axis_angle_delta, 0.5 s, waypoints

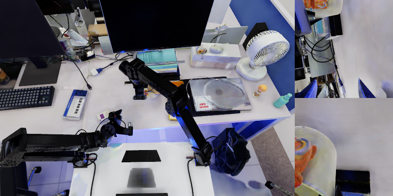R 388 -12 101, 29 -18 -94, 9 98 -16, 5. L 207 105 109, 89 -32 -33, -32 10 -94, 46. Camera -180 -46 914, 51 1 -86, -1 -100 -2

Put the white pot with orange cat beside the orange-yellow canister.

right position: -0.1 -0.2 -3.9; rotation: -0.20 0.29 -0.93 3.2; gripper: 0.0
left position: 0.0 0.0 0.0; rotation: 0.78 -0.03 -0.62 0.1; gripper: 4.5
